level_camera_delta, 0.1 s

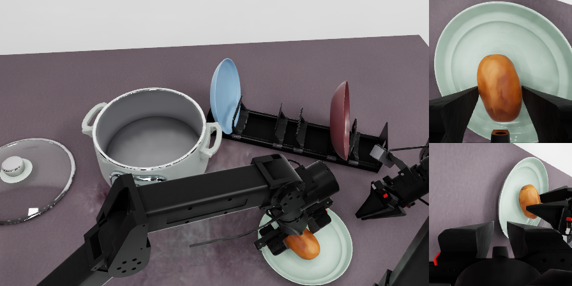R 317 684 396, -66 74 -17, -71 -68 -18, 19. L 182 713 357, 31 95 7, -86 32 -41, 57. Camera 753, 1 76 65, 100 -1 0

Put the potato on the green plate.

R500500500500500500501 L505498502500500497459
